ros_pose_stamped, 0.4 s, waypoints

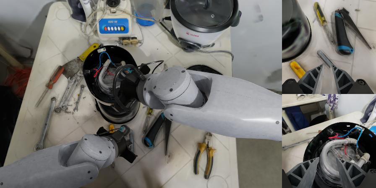R 373 88 277, 33 66 -67, 90 -44 0, 28. L 257 45 90, 41 -26 -88, -53 -85 1, 11. Camera 102 -21 909, 37 4 -93, 12 -99 0
right_pose: {position: {x: 0.3730, y: 0.0881, z: 0.2772}, orientation: {x: -0.776, y: -0.483, z: -0.344, w: 0.214}}
right_gripper: {position: 0.0277}
left_pose: {position: {x: 0.2575, y: 0.0450, z: 0.0904}, orientation: {x: 0.930, y: -0.268, z: 0.239, w: 0.072}}
left_gripper: {position: 0.0110}

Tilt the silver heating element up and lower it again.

right_pose: {position: {x: 0.3716, y: 0.0984, z: 0.2768}, orientation: {x: -0.777, y: -0.483, z: -0.343, w: 0.215}}
right_gripper: {position: 0.0276}
left_pose: {position: {x: 0.2561, y: 0.0570, z: 0.0937}, orientation: {x: 0.930, y: -0.271, z: 0.238, w: 0.070}}
left_gripper: {position: 0.0106}
